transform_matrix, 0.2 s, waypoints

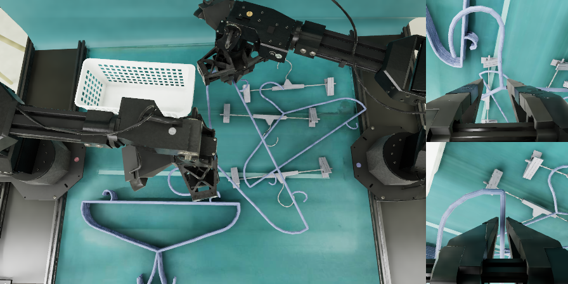R 174 -33 185, -1 0 -100, 41 -91 0, 2. L -40 36 222, 1 -1 -100, 98 19 0, 23. Camera -144 5 799, 26 1 -97, 0 -100 -1
right matrix: 0.914 0.406 -0.009 0.174 0.406 -0.914 -0.002 -0.033 -0.009 -0.002 -1.000 0.185; gripper: 0.002
left matrix: -0.191 0.982 0.005 -0.040 0.981 0.191 -0.012 0.036 -0.012 0.003 -1.000 0.222; gripper: 0.023

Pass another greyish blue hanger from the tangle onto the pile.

right matrix: 0.912 0.411 -0.008 0.175 0.411 -0.912 -0.001 -0.033 -0.008 -0.003 -1.000 0.186; gripper: 0.000
left matrix: -0.197 0.980 0.009 -0.035 0.980 0.197 0.008 0.038 0.006 0.010 -1.000 0.192; gripper: 0.024
